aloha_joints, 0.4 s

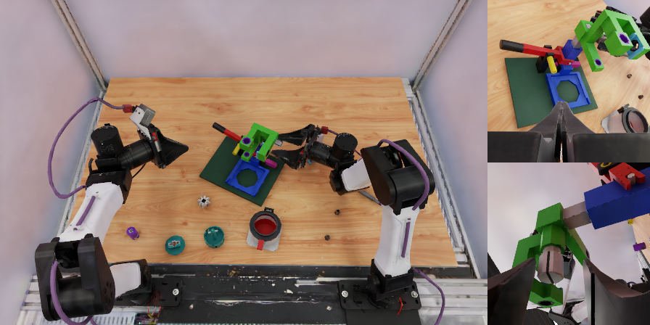R joints 14 118 44 72 -49 112, 377 -54 147, 44 90 -2, -37 16 -91, 50. L joints 7 69 38 12 58 -8, 324 199 214, 61 -77 -17, -67 -62 41, 0. Camera -172 22 954, 52 2 -86, 1 -100 -2
[0.131, 1.207, 0.666, 0.208, 1.006, -0.140, 0.00, 0.250, 2.054, 0.761, 1.256, -0.860, 1.956, 0.57]

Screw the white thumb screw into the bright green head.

[0.131, 1.207, 0.666, 0.208, 1.006, -0.140, 0.00, 0.253, 2.055, 0.765, 1.285, -0.813, 1.934, 0.58]
